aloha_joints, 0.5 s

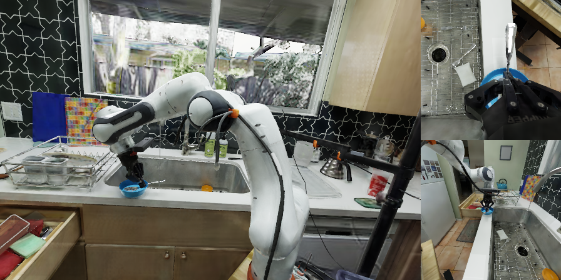R joints 4 27 5 -90 -13 95 -26, 575 33 45, -35 -26 -90, -61 79 1, 5. Camera -113 492 505, 58 -77 -28, -77 -63 10
[0.075, 0.471, 0.089, -1.574, -0.230, 1.652, -0.453, 0.06]

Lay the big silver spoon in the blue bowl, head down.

[0.072, 0.458, 0.089, -1.614, -0.232, 1.697, -0.446, 0.00]
